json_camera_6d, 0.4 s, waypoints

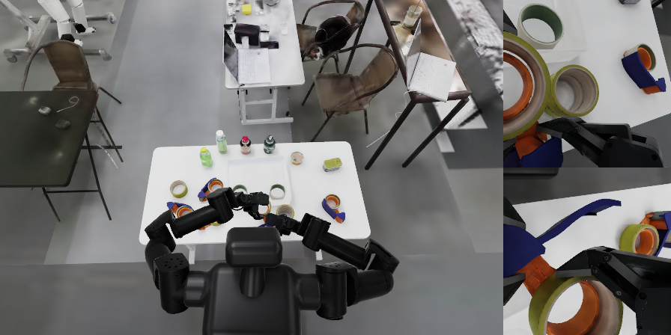R 97 273 1392, -52 11 85, 26 -92 28, 44. L 59 194 1403, 62 28 73, -8 95 -31, 90. Camera 1474, -2 -49 -87
{"right": {"position": [0.097, 0.273, 1.392], "rotation": [-0.816, -0.363, -0.449, 0.256, -0.925, 0.282], "gripper": 0.044}, "left": {"position": [0.059, 0.194, 1.403], "rotation": [0.778, -0.136, -0.614, -0.075, 0.949, -0.305], "gripper": 0.090}}

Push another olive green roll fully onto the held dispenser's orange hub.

{"right": {"position": [0.096, 0.273, 1.392], "rotation": [-0.816, -0.362, -0.450, 0.256, -0.925, 0.280], "gripper": 0.000}, "left": {"position": [0.058, 0.197, 1.413], "rotation": [0.800, -0.131, -0.586, -0.073, 0.948, -0.311], "gripper": 0.049}}
